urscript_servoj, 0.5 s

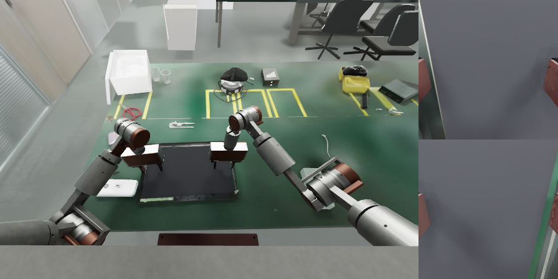R joints 145 -97 -126 -50 30 98 30, 501 -71 21, 0 8 -100, 6 -99 -8, 76. L joints -108 -92 123 -94 -12 107 -41, 479 264 22, 1 -8 -100, 9 -99 8, 76. Torso joints 27. Base. Camera 64 0 777, 62 0 -79, 0 -100 1
servoj([2.5365, -1.6993, -2.2010, -0.8764, 0.5199, 1.7121, 0.5255]) # right
rq_move(24) # right
servoj([-1.8866, -1.6051, 2.1427, -1.6426, -0.2148, 1.8715, -0.7177]) # left
rq_move(23) # left
set_torso([0.027])
set_base([0.000, 0.000, 0.0000])

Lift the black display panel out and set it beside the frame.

servoj([2.5352, -1.6993, -2.2010, -0.8695, 0.5199, 1.7074, 0.5228]) # right
servoj([-1.8849, -1.6044, 2.1427, -1.6400, -0.2148, 1.8618, -0.7157]) # left
rq_move(25) # left
set_base([0.000, 0.000, -0.0003])
